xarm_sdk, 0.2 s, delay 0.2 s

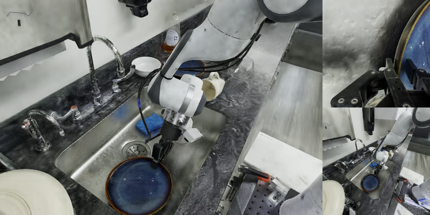R 468 69 -121, -3 61 -80, -4 79 61, 25. Camera 202 447 554, 43 -62 -65, -79 -60 5
arm.set_servo_cartesian([467.7, 68.7, -121.3, 142.7, -0.1, -177.0])
arm.set_gripper_position(242)

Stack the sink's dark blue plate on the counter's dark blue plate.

arm.set_servo_cartesian([466.2, 69.1, -120.9, 142.7, 0.2, -177.0])
arm.set_gripper_position(0)
